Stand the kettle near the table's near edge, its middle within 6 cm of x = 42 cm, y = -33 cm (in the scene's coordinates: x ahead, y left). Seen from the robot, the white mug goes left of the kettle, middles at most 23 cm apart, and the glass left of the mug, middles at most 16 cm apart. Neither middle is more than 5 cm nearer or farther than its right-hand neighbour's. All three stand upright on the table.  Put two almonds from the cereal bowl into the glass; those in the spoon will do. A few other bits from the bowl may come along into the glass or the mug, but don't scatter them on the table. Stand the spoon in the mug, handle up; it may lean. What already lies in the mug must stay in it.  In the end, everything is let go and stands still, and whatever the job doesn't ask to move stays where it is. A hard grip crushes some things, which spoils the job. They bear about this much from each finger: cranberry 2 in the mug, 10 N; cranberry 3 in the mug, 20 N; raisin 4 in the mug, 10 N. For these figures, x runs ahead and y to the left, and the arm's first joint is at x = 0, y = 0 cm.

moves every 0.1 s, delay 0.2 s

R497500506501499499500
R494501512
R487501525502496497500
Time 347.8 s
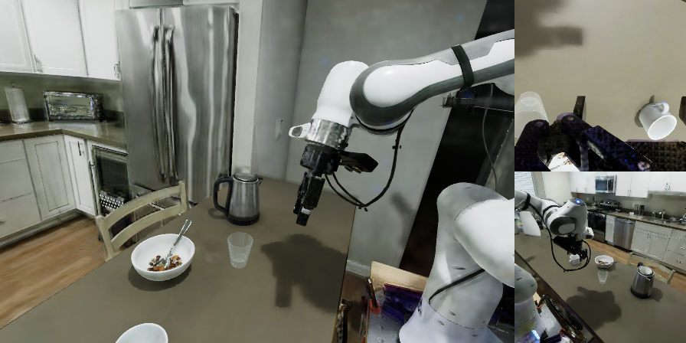C520 R529574370476594474490471405087e652484343

R481500538504494496500
R476501547505492496500
R473502551505492495500
R472503552505491494500
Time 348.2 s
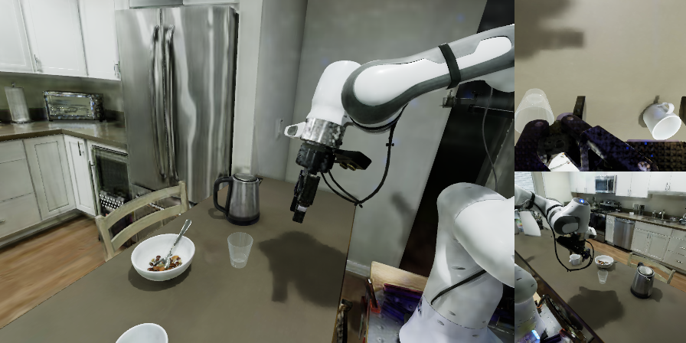C520 R526574377479595475493473404087e646481345

R472503552505491493500
R472502551505491493500
R473502551505491493500
R475501549504491493500
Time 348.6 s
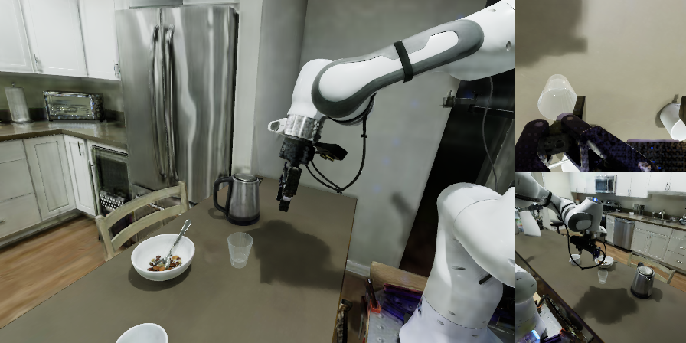C520 R519575390484596479498478402087e632476350

R475501549504491492500
R476500549504491492500
R476500549504491492500
R475500549504490492474
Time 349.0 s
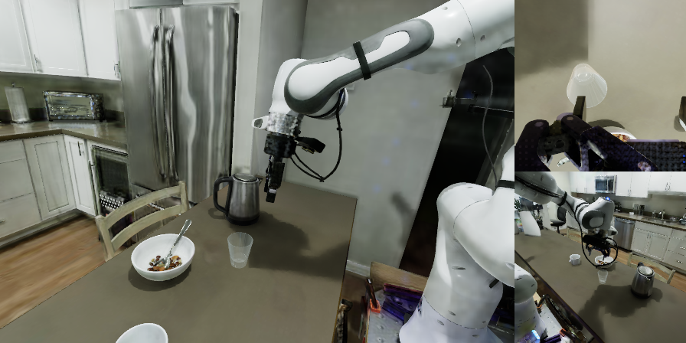C520 R513576402489598482503482402087e619474355

R475500550504490492474
R476500549505491492478
R476500550505491493488
R476500550505491493500
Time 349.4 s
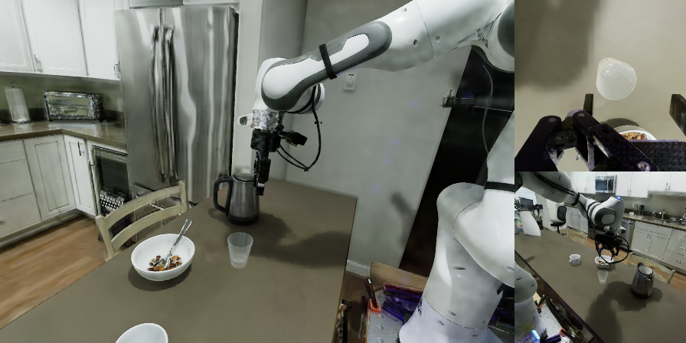C520 R506576414495599485510486401069e605475359

R477500550504491493500
R477499551504491492500
R477500553504491492500
R477500553504491492500
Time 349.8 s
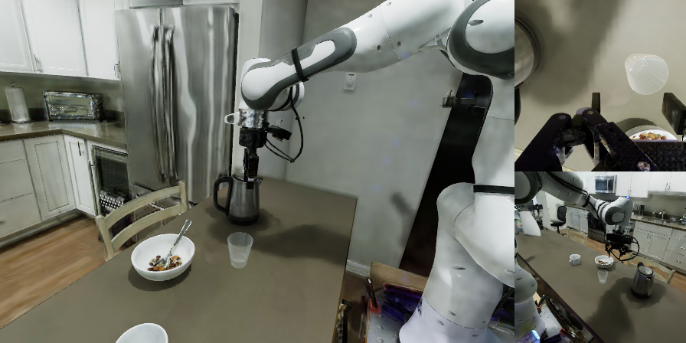C520 R498577428501600491517490402062e590478364

R477500553505491492500
R477500553505491492500
R477499552505491492500
R476499552504492492500
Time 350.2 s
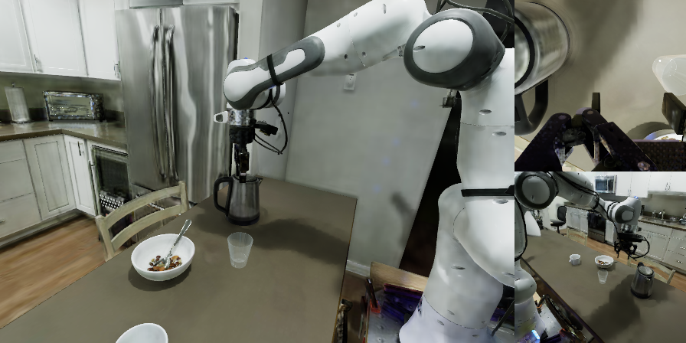C520 R492578441507600496524494403062e578484369

R476499552504492493500
R478499550504492493500
R483499540503493494500
R485499534503494495500
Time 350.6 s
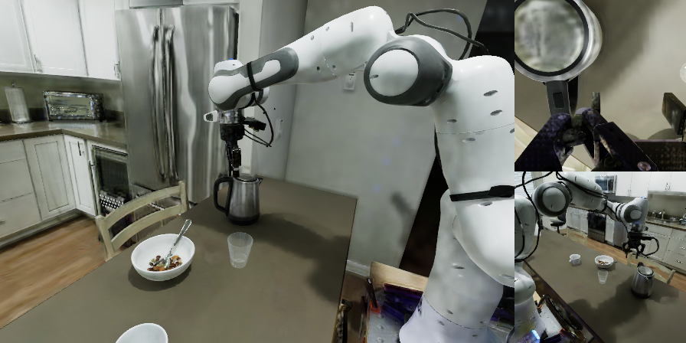C520 R485578454512599500530497405062e568492374

R487498530503495495500
R489497527502495496500
R490496524502496496500
R492496521501496496500
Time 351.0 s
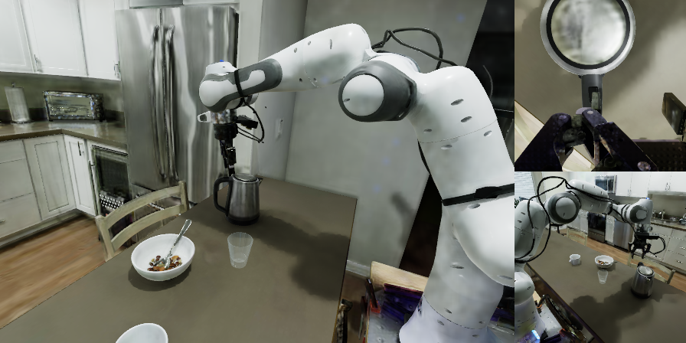C520 R482579461515599503534498406062e562499379

R495497516501497497500
R495497515501497497500
R496497514501497498500
R496496514501497498500
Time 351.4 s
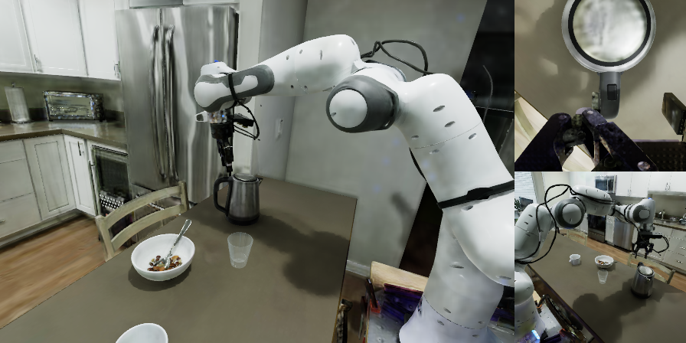C520 R479579465517598505536499407062e558504382

R497496514501497497500
R498497512501497497500
R498497510500498498500
R499498507
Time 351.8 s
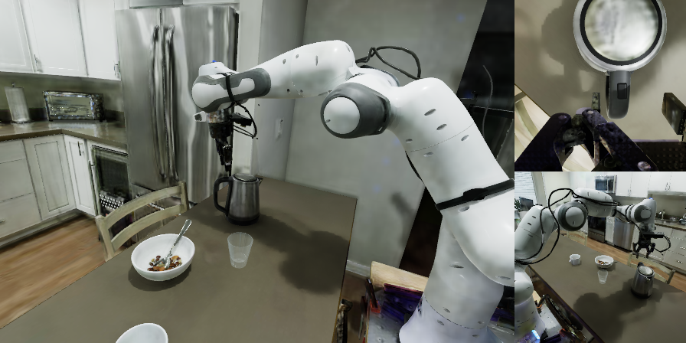C520 R478579468517598506537499407062e556507384

R500497506
R501497504
R501496503
R501496503
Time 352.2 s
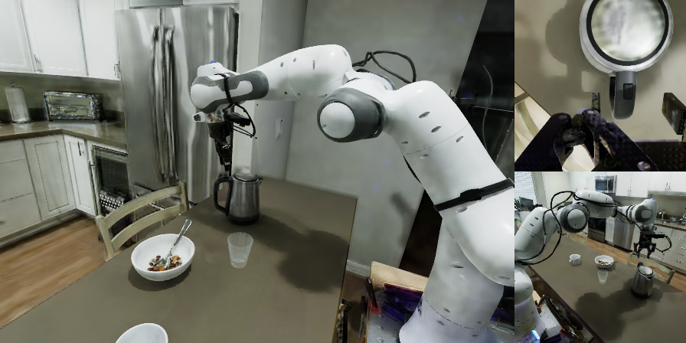C520 R477579469518598507537500407062e555509385

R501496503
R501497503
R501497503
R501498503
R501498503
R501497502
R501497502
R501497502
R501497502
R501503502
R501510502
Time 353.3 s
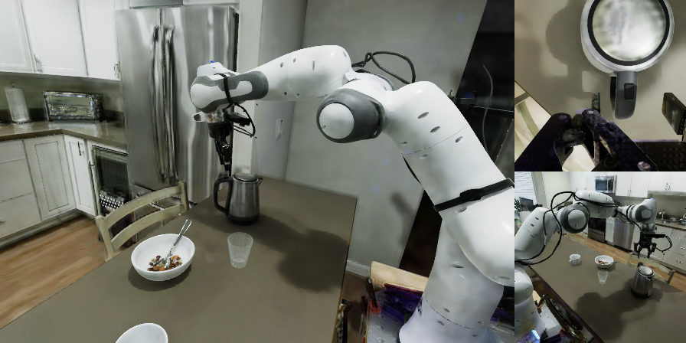C520 R477579469518598507538499407062e555509385

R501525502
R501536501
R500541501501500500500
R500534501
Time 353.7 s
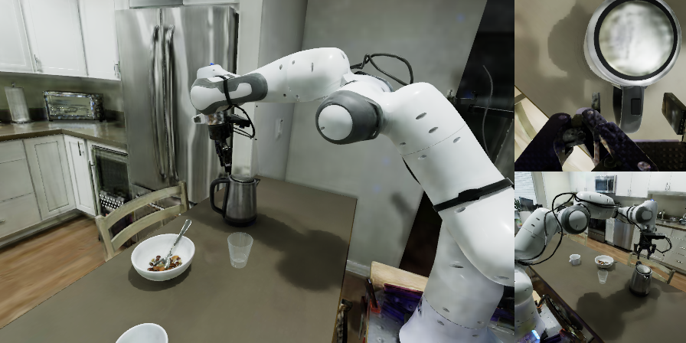C520 R478583469519598506538498408062e555510385

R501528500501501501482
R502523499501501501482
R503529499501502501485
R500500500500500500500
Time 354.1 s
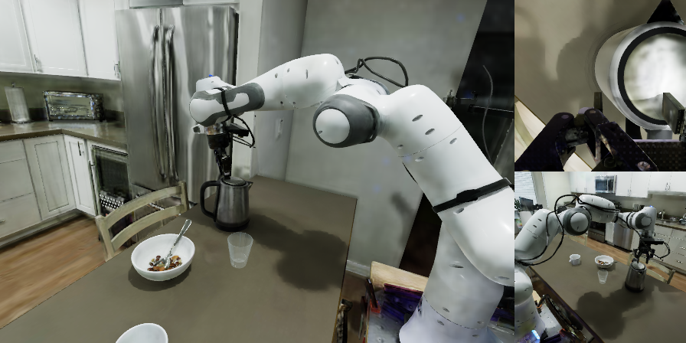C520 R477589469519598506539498408048e554512386

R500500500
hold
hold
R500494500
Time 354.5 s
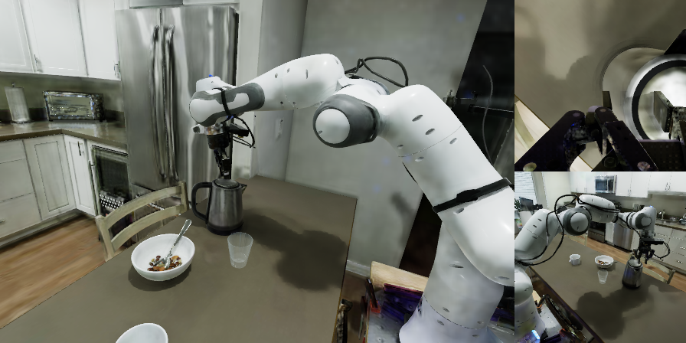C520 R477589469519598506539498408044e554512386

R500488500
R494472494499501501500
R489458488499501503500
R478465479498503505518
R472477471498504508518
R470490468497505508514
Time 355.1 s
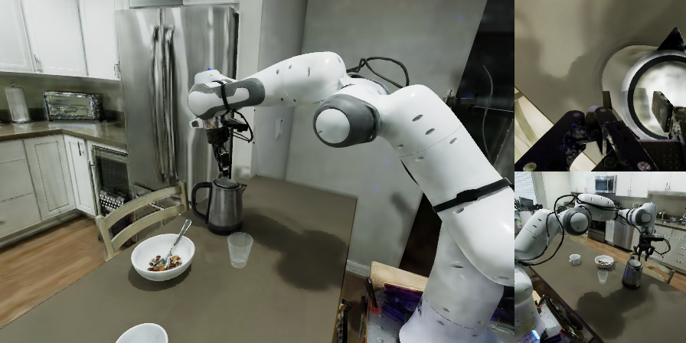C520 R474581468518598506539498408047e554512385

R477497473497505506505
R480500477497505506500
R482499481498505506500
R482499483498504506500
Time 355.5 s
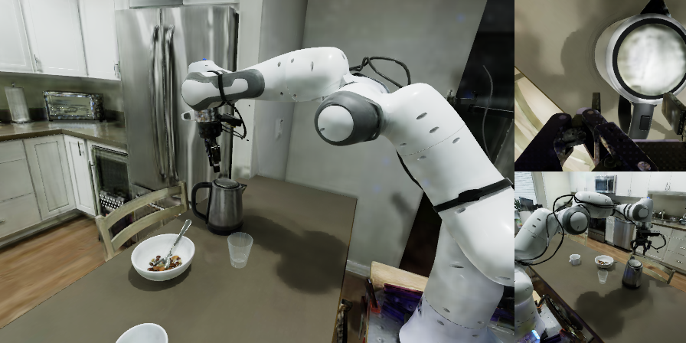C520 R467579460513599503537498407061e554511384

R483498485499504506500
R485498486499504506500
R488498489499504505500
R490498489499503505500
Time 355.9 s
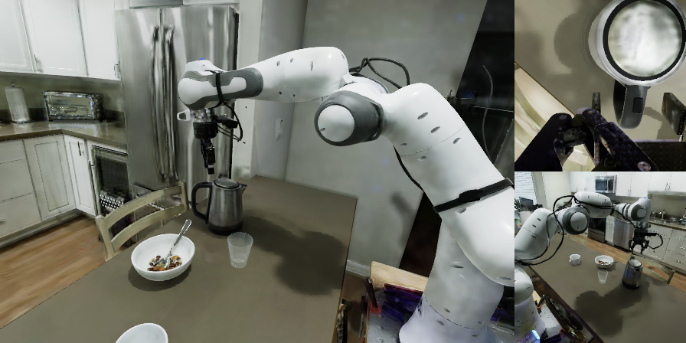C520 R464579456510599502536498407061e553511383

R491498489499503505500
R490498488499503505500
R490499487499504505500
R493499488499504504500
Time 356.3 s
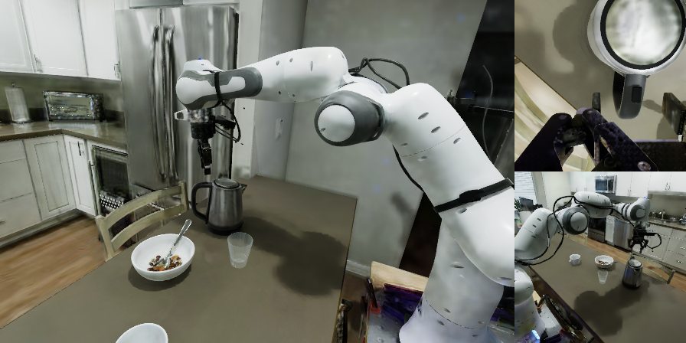C520 R462579455508600502535499406061e553511383

R496499490499503503500
R498499492499503503500
R498499493499503503500
R499499493499503503500
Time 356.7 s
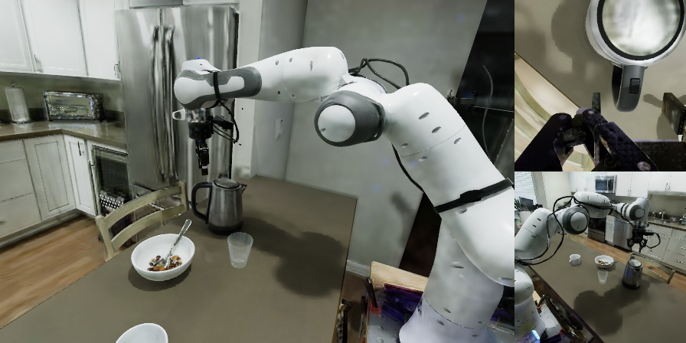C520 R460579454507600502534499406061e553511382

R499499493499503503500
R499499493499502503500
R499498493499502503500
R499498493499502503500
R499498493499502503500
R499498493499502503500
R499499493499502503500
R500500493498502502500
R502502494
R503504496
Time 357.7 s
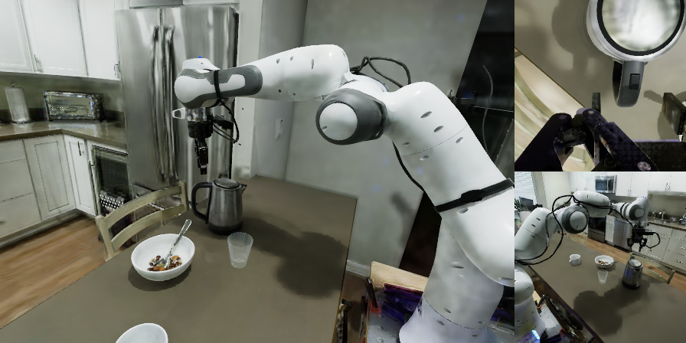C520 R459578453505600501534500406061e553510382

R503505497
R503505498e501497498
R502505498e501497498
R502504498e501497498
R503504498e501497498
R503504498
R503504498
R503504498
R503504498
R503504499
R502503500
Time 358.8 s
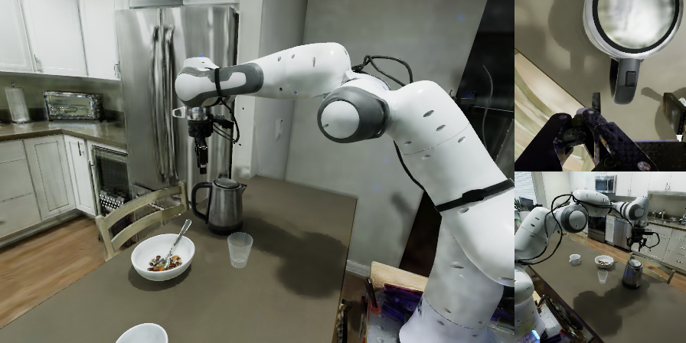C520 R459578452505600500533499406061e554509381

hold
hold
hold
hold
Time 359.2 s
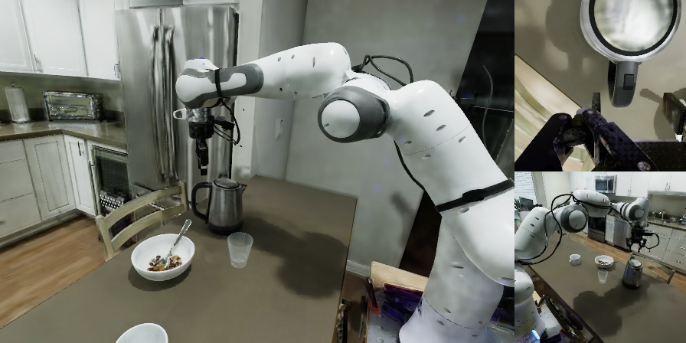C520 R460579452505600499532498405061e554509381

R503504500501502500500
R507508500501505500500
R507523499501504500500
R505534498500503500500
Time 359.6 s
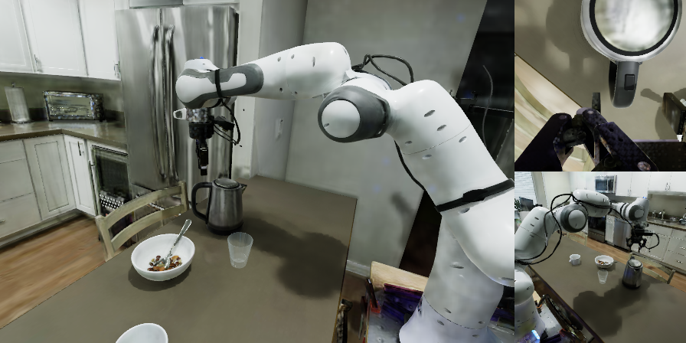C520 R460580452505600500531499405061e554508381

R503539498
R502532498
R501527499500500500482
R500523500500500500482
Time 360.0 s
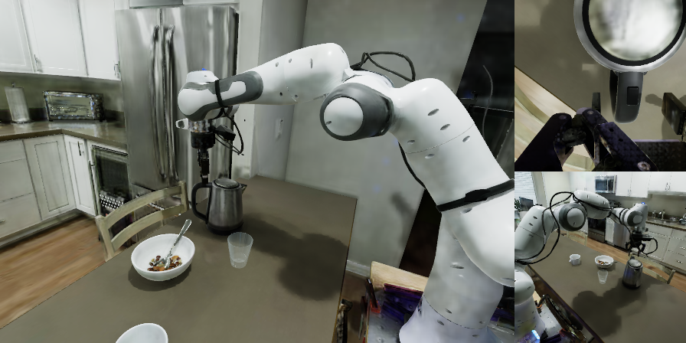C520 R461588452505600500528499404061e554507380

R499521501500500500486
R498519501
R497517502
R496514502
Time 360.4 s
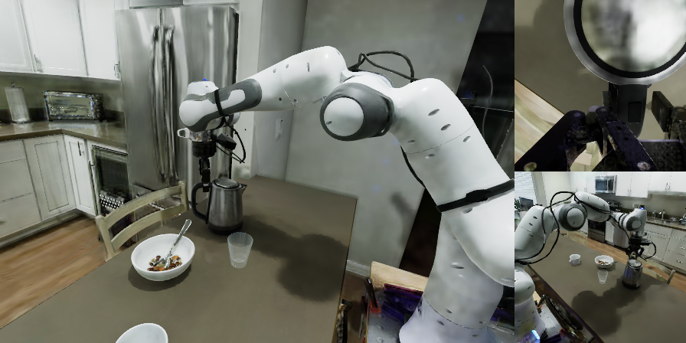C520 R462595452505600500528499404043e554508379

R496513502
R497513502
R497513502
R497514502
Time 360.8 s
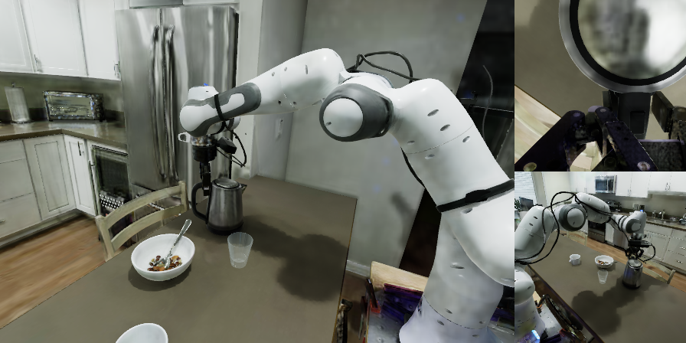C520 R463598452505600500527499404043e554508379

R497512502
R496509502
R496507502
R495505502
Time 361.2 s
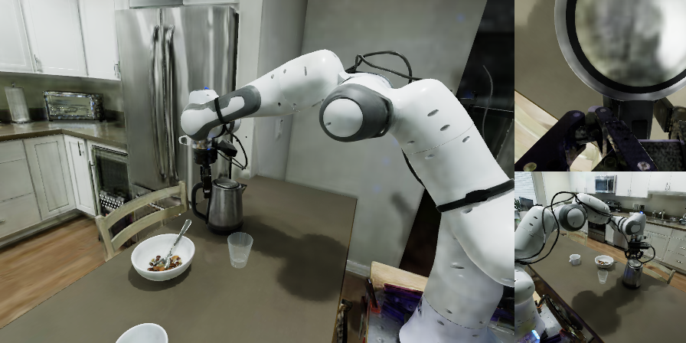C520 R463600452505600500527499404043e553508379

R495505502
R495504502
R495504502
R495505502
R495504502
R495504502
R495504502
R495504502
R495504502
R495504502
R495504502
R495502502
R496500503
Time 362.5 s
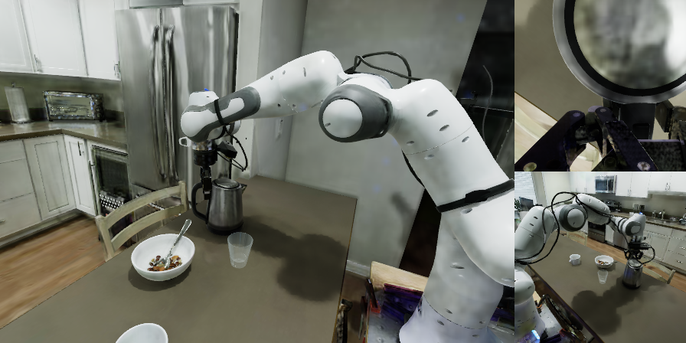C520 R463602452505600500527499404043e553508379

R497499503
R498498503
R498498503
R498499502
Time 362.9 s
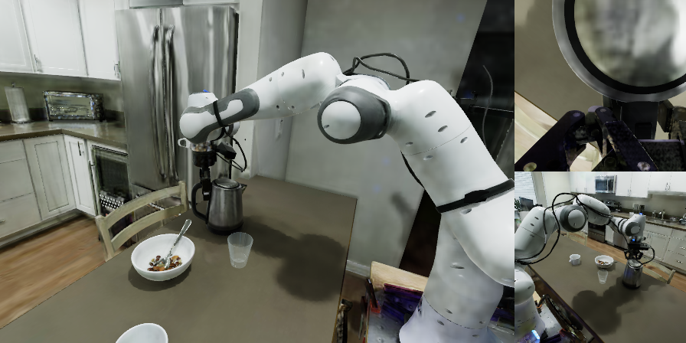C520 R462602452505600500527499404043e553509380

R498499502
R499499502
R499499502
R498499502
R498499502
R498499502
R498499502
R498499502500499500460
R499499502500499500460
R500499502500499500460
R501499502500499500470
R501499501500499500474
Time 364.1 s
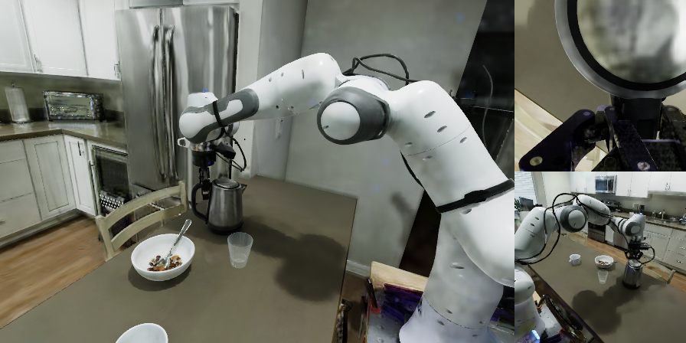C520 R462602452505600501528499404025e553509380

R501499501500499500474
R501499501500499500474
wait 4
R501493501
R501486501
R501464501
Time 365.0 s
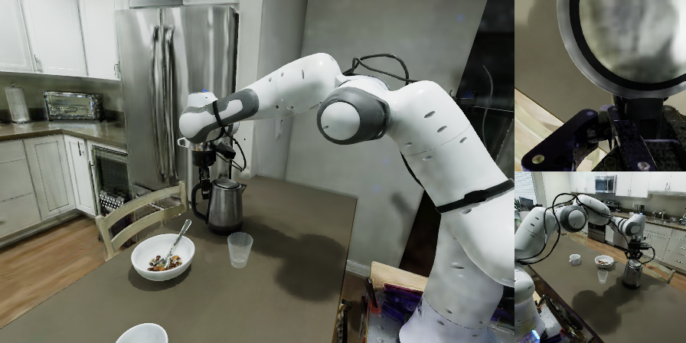C520 R462602452505600501528499404025e553509380

R501442501
R513429504499505500490
R527423507499509499490
R542437511500513499490
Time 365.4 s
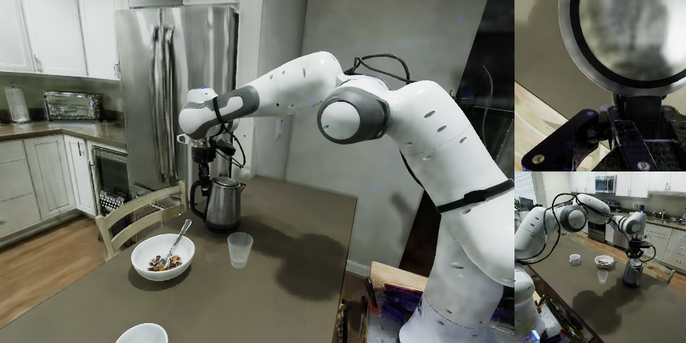C520 R461597453504600501529500404025e553508380

R552455513500517498490
R556472511500518498490
R559483507499519498490
R559486506499519498490
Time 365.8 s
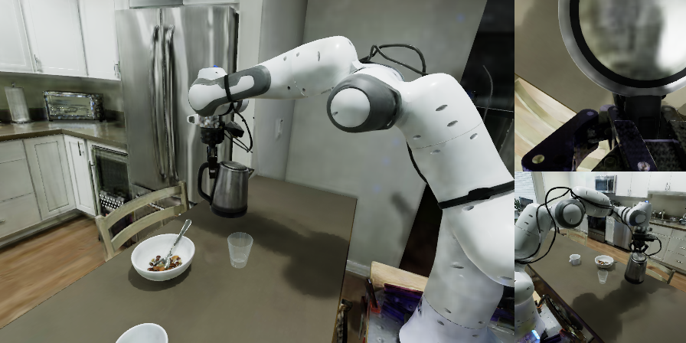C520 R471583459503600500517500401025e559502380

R556485506500519499490
R555483507501519500490
R555482507501519501490
R554481507501519501490
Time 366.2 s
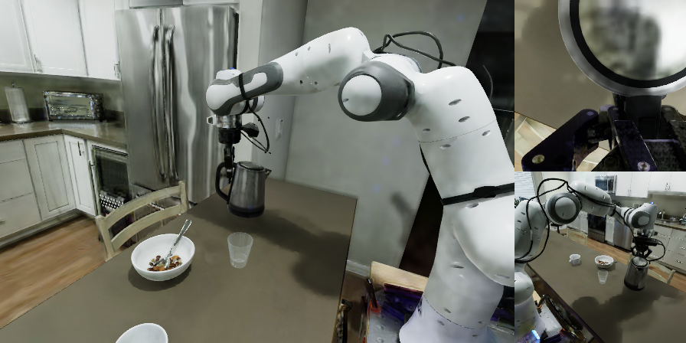C520 R484584463505600498503498400025e564497380

R555482506501519501490
R555482506501519501490
R554483506501519501490
R553483507501519500490
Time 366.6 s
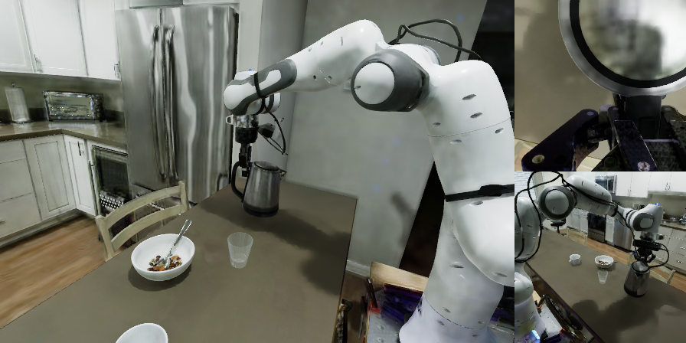C520 R500584469505600497484498401025e570492379

R553483507501519500490
R552483507501519500490
R552483508502519500490
R553483508502519500490
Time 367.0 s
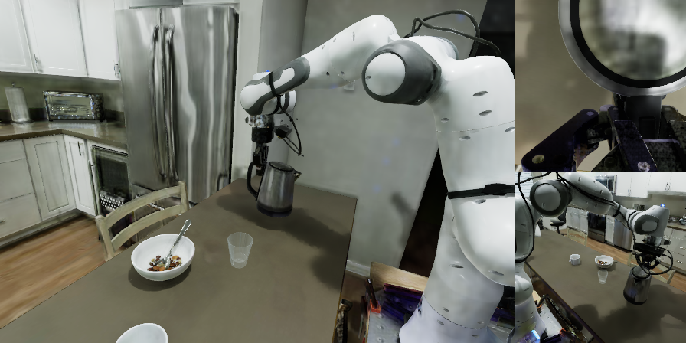C520 R512584473504600496470498405025e575489379

R552483508502518500490
R552486508501518500490
R552489508501518500490
R550491508501518500490
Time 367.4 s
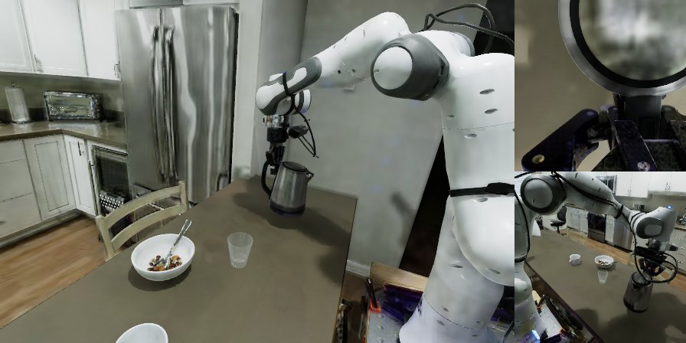C520 R528583479504600496453498412025e580486379

R538505505502515500490
R526516501502511500490
R516523498501508501490
R508517495500506501490
